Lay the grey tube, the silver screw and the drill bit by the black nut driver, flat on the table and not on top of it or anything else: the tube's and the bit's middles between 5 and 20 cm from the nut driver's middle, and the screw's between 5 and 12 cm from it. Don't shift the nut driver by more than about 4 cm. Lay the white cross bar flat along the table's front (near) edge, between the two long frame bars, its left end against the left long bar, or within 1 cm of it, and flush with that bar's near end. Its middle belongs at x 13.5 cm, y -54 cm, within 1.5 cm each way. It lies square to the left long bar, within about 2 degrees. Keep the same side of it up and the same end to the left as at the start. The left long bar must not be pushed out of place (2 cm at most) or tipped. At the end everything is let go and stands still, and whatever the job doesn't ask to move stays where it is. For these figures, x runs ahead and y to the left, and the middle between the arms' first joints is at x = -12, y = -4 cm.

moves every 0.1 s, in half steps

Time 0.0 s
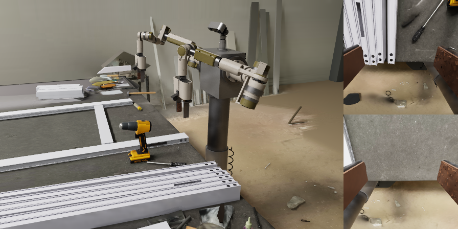C520 R446627775498600500465499594084 L514628601501600500466500594084

L515512482500492500460
L531524467500486500460
L550540438500474500476
L563552414499464502491
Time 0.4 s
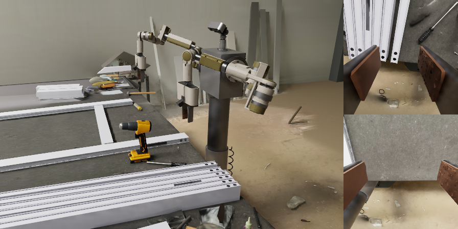C520 R446627775498600500465499594084 L521634590501600500452501588043

L567558403499460502500
L567560399500460500500
L570560400502460501500
L574560401501458503500
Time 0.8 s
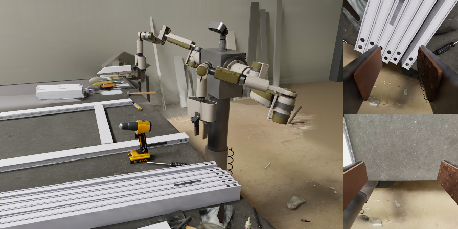C520 R446627775498600500465499594084 L536647569501600500427500569041

L579560405500458500500
L586560410500460500500
L589558413500462500500
L593556415500462500500
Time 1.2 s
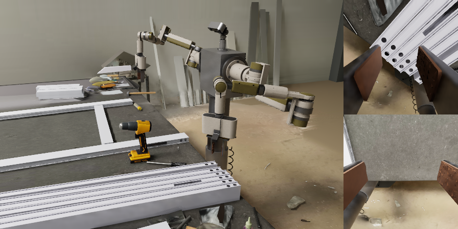C520 R446627775498600500465499594084 L554659550501600501410500544041

L592556417500460500500
L592556417500460500500
L590556416498462499500
L591558414498462499500
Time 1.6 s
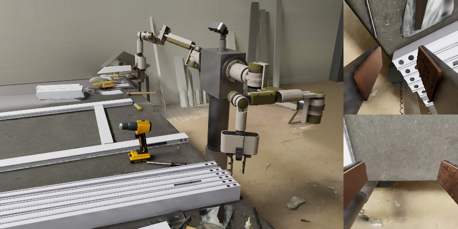C520 R446627775498600500465499594084 L571669534500600501402500520041

L589568420500464500500
L585576425500466500500
L562592448500476500500
L541606470501486498500
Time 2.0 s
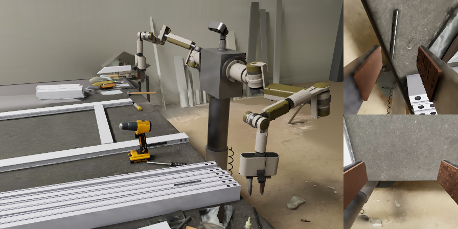C520 R446627775498600500465499594084 L588688517500600500400500493041

L522582491501494498500
L506554502
L497526503
L497508503
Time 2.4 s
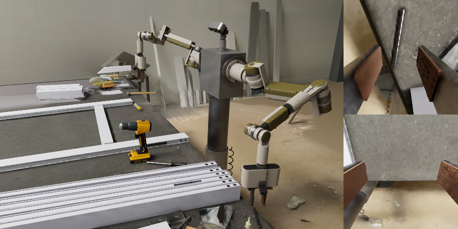C520 R446627775498600500465499594084 L590698516500600500400500491041

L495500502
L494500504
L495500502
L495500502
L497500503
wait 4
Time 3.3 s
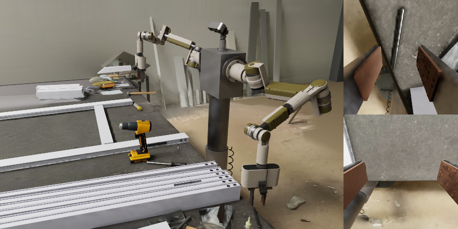C520 R446627775498600500465499594084 L590698516500600500400500491041

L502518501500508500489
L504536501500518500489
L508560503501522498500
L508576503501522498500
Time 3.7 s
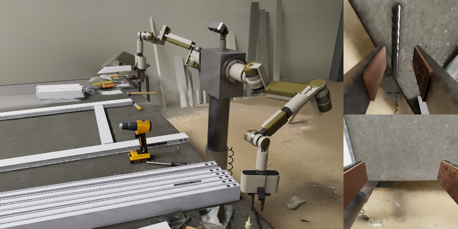C520 R446627775498600500465499594084 L590707516500600499400500505031

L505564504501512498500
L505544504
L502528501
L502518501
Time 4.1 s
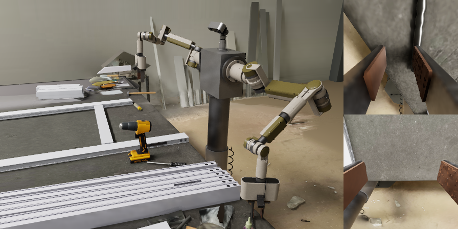C520 R446627775498600500465499594084 L591714516501600500400501508031

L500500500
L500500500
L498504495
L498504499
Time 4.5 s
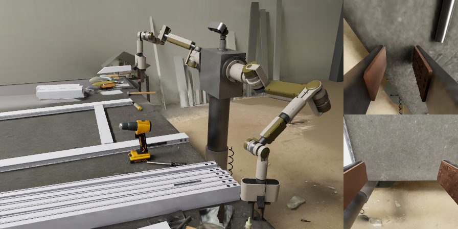C520 R446627775498600500465499594084 L591715516500600500400500508031

hold
hold
L499488502
L500474500
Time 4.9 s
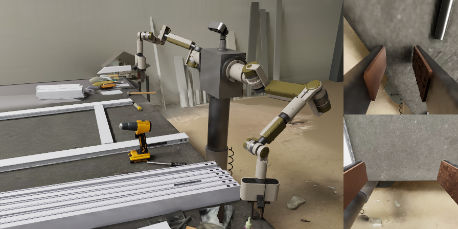C520 R446627775498600500465499594084 L591714516501600500400501508031

L476462472
L454454445
L435482427
L430514419
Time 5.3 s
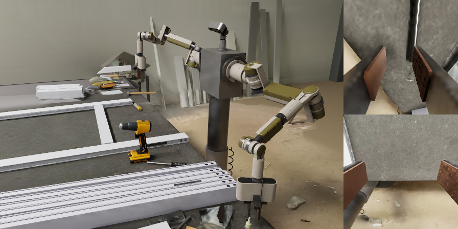C520 R446627775498600500465499594084 L583708504501600500400501508031

L455532454
L483540489
L499530502
L500516500
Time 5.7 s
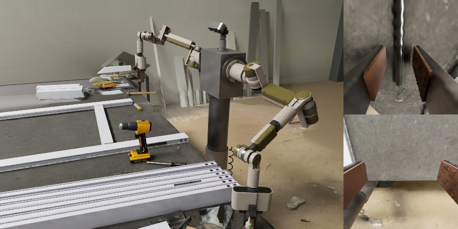C520 R446627775498600500465499594084 L579714500500600500400500508031

L500510500
L500508500
L500504500
hold
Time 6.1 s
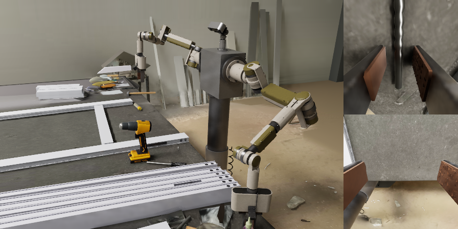C520 R446627775498600500465499594084 L578716500501600500400501508031

hold
hold
L500500500500498500469
L500500500500498500469
L500500500500500500490
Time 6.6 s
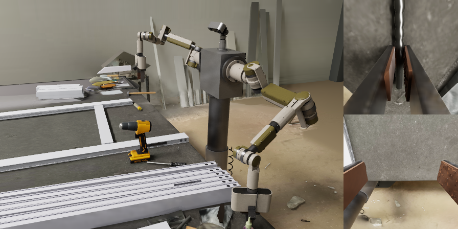C520 R446627775498600500465499594084 L578716500501600500400501508009

L500500500500500500491
L500500500500500500491
L500500500500500500491
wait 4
L500486500
L500470500
L496430499
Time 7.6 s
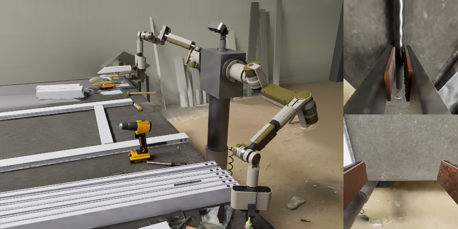C520 R446627775498600500465499594084 L578713501501600500400501508009

L494398498
L477384515497506501491
L464382536497514501491
L444420573499528504491
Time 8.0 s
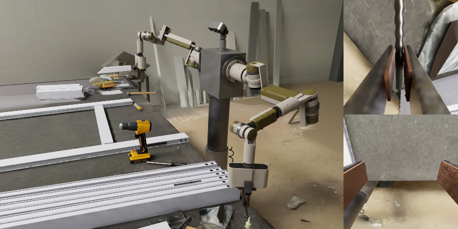C520 R446627775498600500465499594084 L574691505502600500401502513009

L432460599499538504491
L431486613500542500491
L430498615500542500491
L428504616500542500491
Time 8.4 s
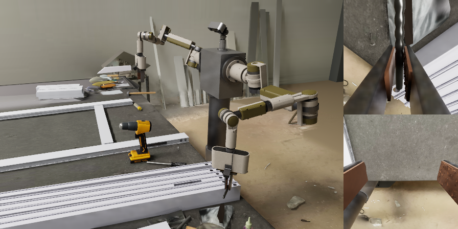C520 R446627775498600500465499594084 L559686530500600500410501544009

L428504616500542500491
L425504617500542500491
L426504616500542500491
L426504616500542500491
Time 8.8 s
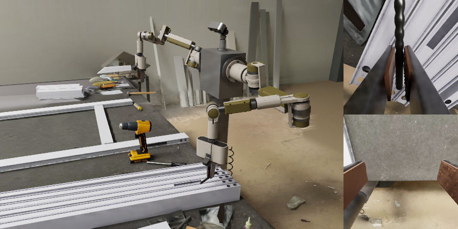C520 R446627775498600500465499594084 L545686551500600499425500566009

L425504617500542500491
L425506617500542500491
L425504617500544500491
L426504620500544500491
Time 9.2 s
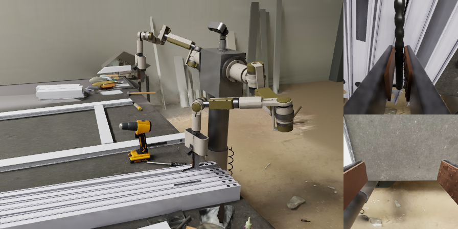C520 R446627775498600500465499594084 L529687575500600499449501586009

L428504621500542500491
L437504626502544501491
L445504629502544501491
L456504631500544500491
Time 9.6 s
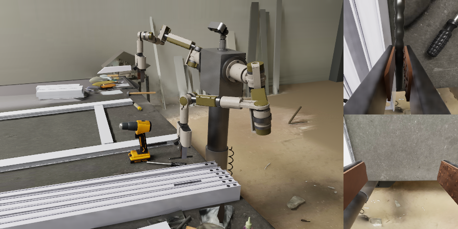C520 R446627775498600500465499594084 L515688604500600500482500598009

L463504636500544500491
L475510638501542498491
L485516639501542498491
L505548621500534500491
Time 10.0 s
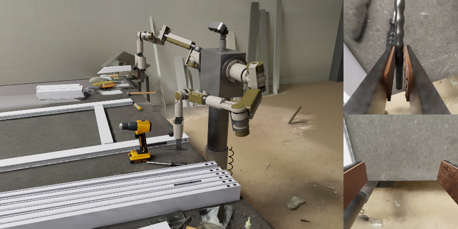C520 R446627775498600500465499594084 L510692632500600500512500599009

L522580604500528500491
L529594566501516498491
L529596536501506498491
L519574511
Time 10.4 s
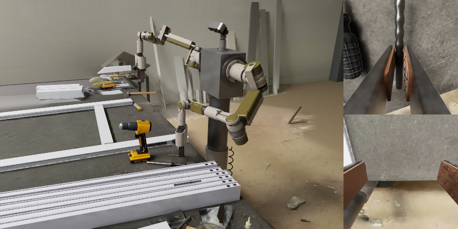C520 R446627775498600500465499594084 L515710643501600499522501598009

L509550505
L501528503
L502518501
L500508500
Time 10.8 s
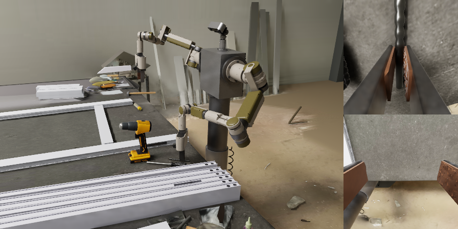C520 R446627775498600500465499594084 L515715644500600499522501598009

L500500500
L500500500
L497496508
L499492504
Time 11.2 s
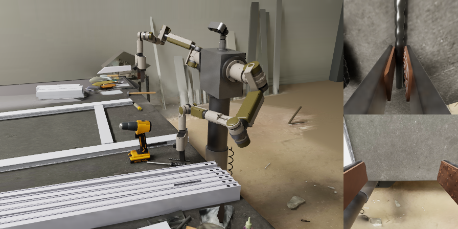C520 R446627775498600500465499594084 L516715644501600499522501598009

hold
hold
hold
L500498500500500500519
L500498500500498500519
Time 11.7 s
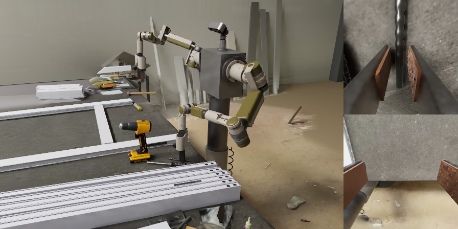C520 R446627775498600500465499594084 L516715644501600499522501598023

L500488500500500500509
L500478500
L496450511500512500500
L494426523500524500500
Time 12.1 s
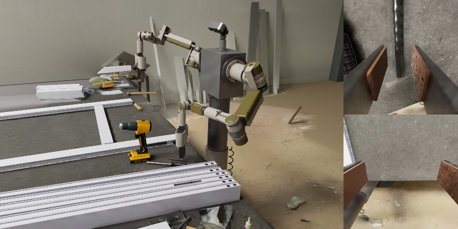C520 R446627775498600500465499594084 L515707645501600499528500596028

L488442551499552502500
L486470574499576502500
L488488585503580499500
L490496586503580499500
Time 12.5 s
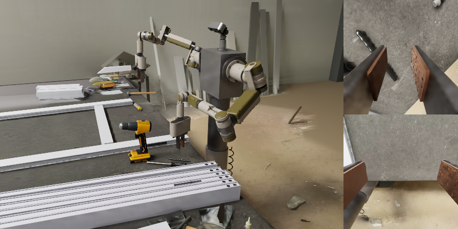C520 R446627775498600500465499594084 L513701660501600499574500567028

L492500586500580500500
L494502587500580500500
L493500583502574501500
L493500576503570499500
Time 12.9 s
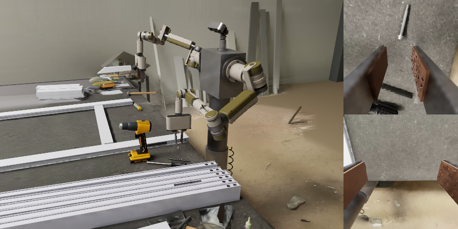C520 R446627775498600500465499594084 L511701677500600500599500515028

L495500554500548500500
L497500533500528500500
L498500516500514500500
L501500504
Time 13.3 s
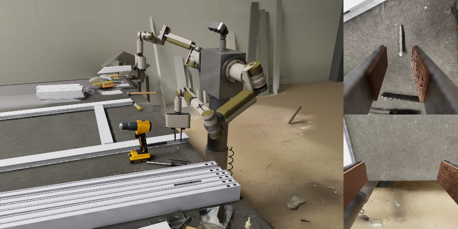C520 R446627775498600500465499594084 L511701683501600500600499495028

hold
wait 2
L501510504
L502522507500498500500
L505542508
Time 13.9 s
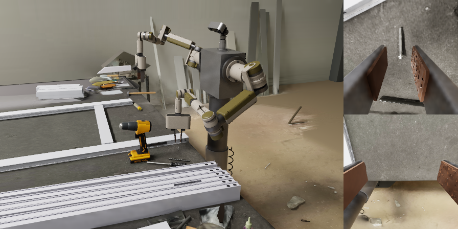C520 R446627775498600500465499594084 L511705683500600499600500496028

L505558508501496498500
L504550506
L503534503
L502520501
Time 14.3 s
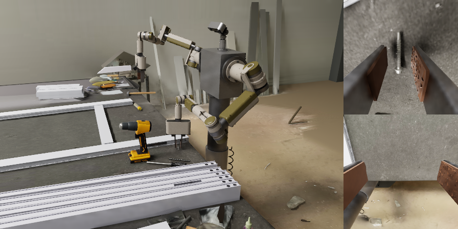C520 R446627775498600500465499594084 L511714684501600499600499498028

L502514501
L502510501
L500508500
hold
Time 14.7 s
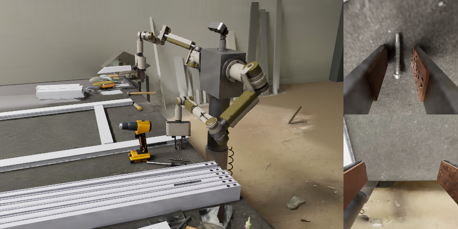C520 R446627775498600500465499594084 L512715684501600499600499498028

hold
hold
hold
L500500500500500500472
L502500501500500500472
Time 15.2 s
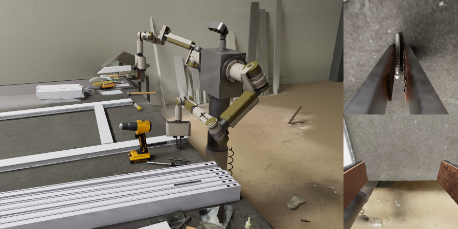C520 R446627775498600500465499594084 L512716684501600499600499498006

L502500501500500500492
hold
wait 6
L500488500
L500476500
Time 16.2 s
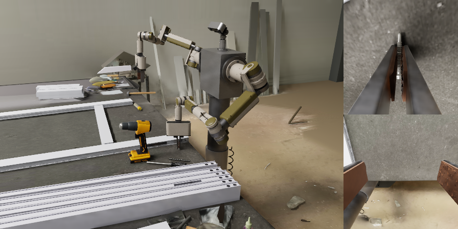C520 R446627775498600500465499594084 L512715684501600500600498498004

L497442490
L494414483
L483438434499492502497
L478472390499486502497
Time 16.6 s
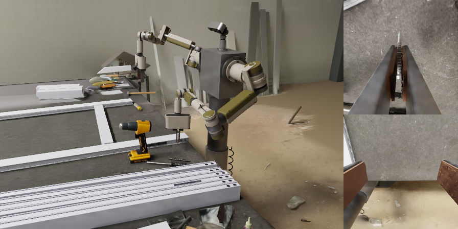C520 R446627775498600500465499594084 L510702676501600500600499501004

L477490366497482501497
L477496366497484501497
L478498368500484500497
L478498368500482500497
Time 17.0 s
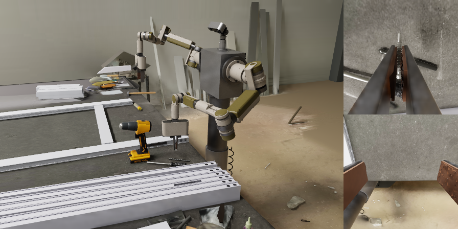C520 R446627775498600500465499594084 L506701649501600500599499513004

L478498367500482500497
L478498367500484500497
L478498367498482499497
L480500367498482499497
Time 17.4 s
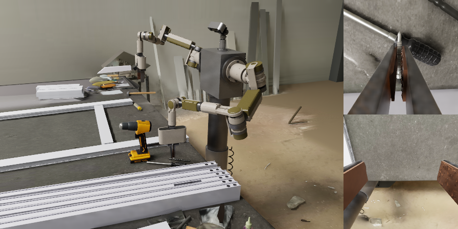C520 R446627775498600500465499594084 L502701622502600500597499524004

L485534401500488500497
L490566433500490500497
L499562468
L502544490
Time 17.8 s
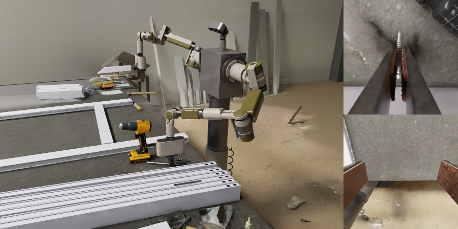C520 R446627775498600500465499594084 L500711610501600500595499530004

L502528501
L502518501
L500510500
L500508500
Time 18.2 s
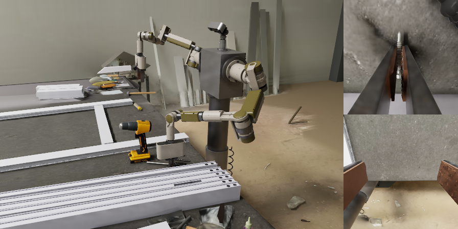C520 R446627775498600500465499594084 L500714609502600500595499530004

hold
hold
hold
hold
R496512522500508500476 L500498500499502502523
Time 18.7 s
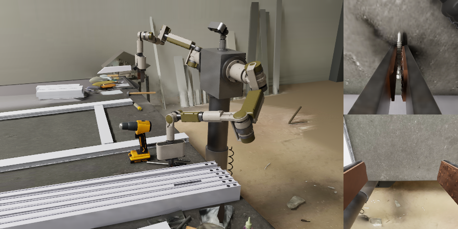C520 R446628775498600500466499594077 L500715609501600500595499530010

R492524544500518500476 L500498500500500500523
R485542577500530500491 L500486500500500500510
R480556601500538500500 L500474500
R480564614499542497500 L498438499
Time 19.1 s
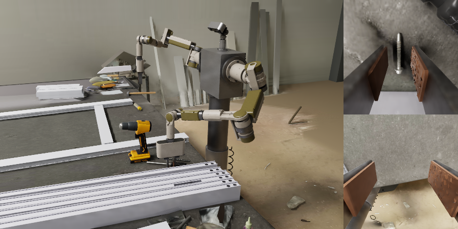C520 R442637792498600500488499599061 L500711610501600500596499529026

R481566617499544497500 L498408499
R480566618500544500500 L502386490
R480566618501544498500 L509378480
R482566619499546497500 L527394448
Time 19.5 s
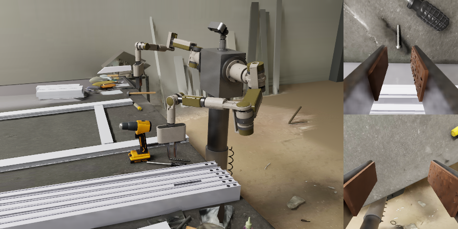C520 R438648813499600500516500599061 L501691608501600500596499529026

R480566618500546500500 L545414423
R480564620501544498500 L559438402
R482564619501544498500 L564454395
R482566619500544500500 L562464399
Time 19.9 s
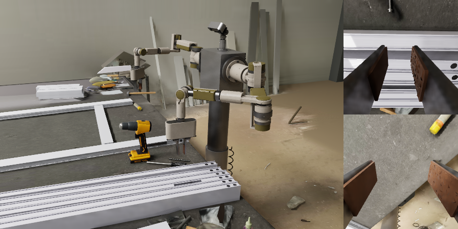C520 R432663840499600500551501586061 L514676588501600500596499529026

R482566619498544499500 L560466407
R482566619499544497500 L543476435
R482564619501544498500 L526484458
R483568615501544498500 L511492483
